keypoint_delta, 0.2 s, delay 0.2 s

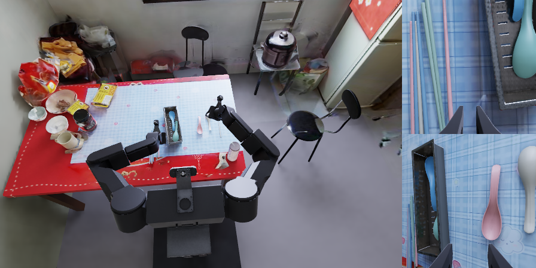R 35 1085 758, -55 74 38, 82 57 7, 29. L -260 1167 640, 1 90 43, 100 -3 4, 10. Camera 1259, -1 87 50, 100 1 0

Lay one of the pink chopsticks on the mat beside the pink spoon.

R503500500504503502496498501 L474505444490502497499500497
